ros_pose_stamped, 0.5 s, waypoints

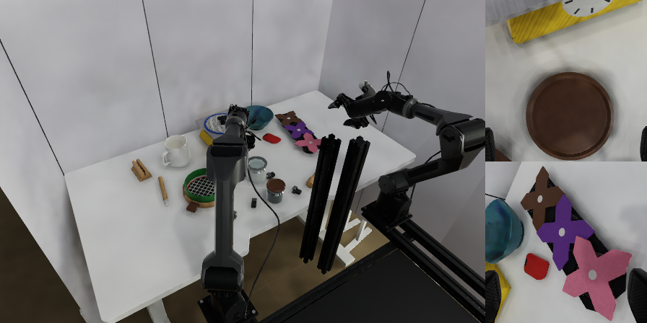R 296 -332 182, 77 0 -64, -56 -49 -67, 78. L 436 25 62, 33 -9 -94, -28 -96 -1, 89. Camera -393 497 848, 64 -40 -66, -53 -85 0
right_pose: {position: {x: 0.2961, y: -0.3324, z: 0.1818}, orientation: {x: -0.779, y: 0.460, z: -0.368, w: 0.215}}
right_gripper: {position: 0.0782}
left_pose: {position: {x: 0.4365, y: 0.0252, z: 0.0624}, orientation: {x: 0.974, y: -0.140, z: 0.175, w: 0.020}}
left_gripper: {position: 0.0886}

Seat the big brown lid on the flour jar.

right_pose: {position: {x: 0.2960, y: -0.3323, z: 0.1818}, orientation: {x: -0.780, y: 0.459, z: -0.368, w: 0.214}}
right_gripper: {position: 0.0783}
left_pose: {position: {x: 0.4467, y: 0.0201, z: 0.0157}, orientation: {x: 0.975, y: -0.144, z: 0.170, w: 0.022}}
left_gripper: {position: 0.0892}
